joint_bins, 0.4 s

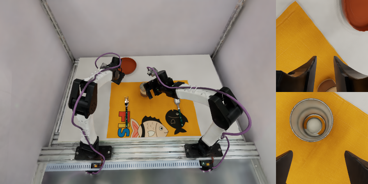R joints 37 96 60 -5 3 1, 356 -45 108, 62 41 -67, 56 -83 1, 90. L joints -18 111 80 -26 -14 -72, 463 169 90, 57 7 -82, 71 -53 46, 30. Camera -190 50 916, 55 0 -83, -2 -100 -1

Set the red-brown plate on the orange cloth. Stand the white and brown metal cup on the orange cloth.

128 128 128 128 128 129 255 141 160 178 99 148 108 83
